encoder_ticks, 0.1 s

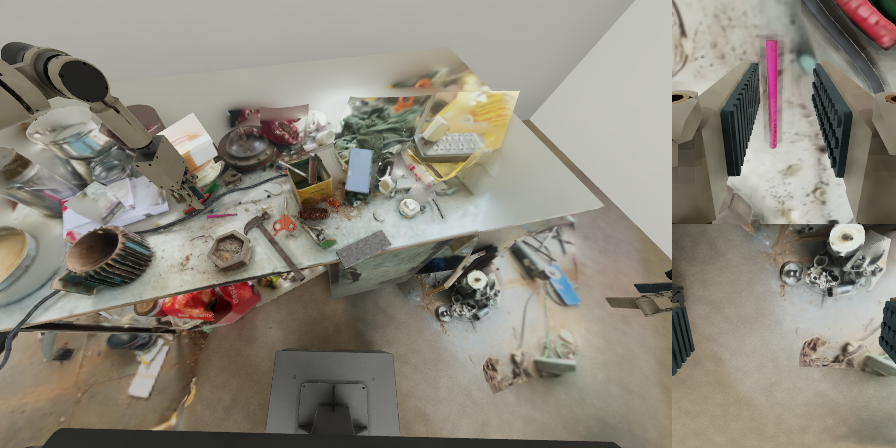R joints 95 28 68 94 -49 38 -36, 398 -623 93, 16 7 -99, 36 -93 0, 76. L joints -44 67 31 -51 63 -81 61, 631 383 78, 0 0 -100, 99 13 0, 24. Base. Head 0 62. Camera 303 2 572, 47 0 -88, 2 -100 1
3134,2372,2826,3121,1489,2478,1641,76,1546,2806,2402,1470,2768,1130,2742,24,0,0,2048,2049,2753

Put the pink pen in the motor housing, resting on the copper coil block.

3134,2372,2826,3121,1489,2478,1641,76,1558,2813,2402,1469,2770,1145,2734,24,0,0,2049,2048,2754
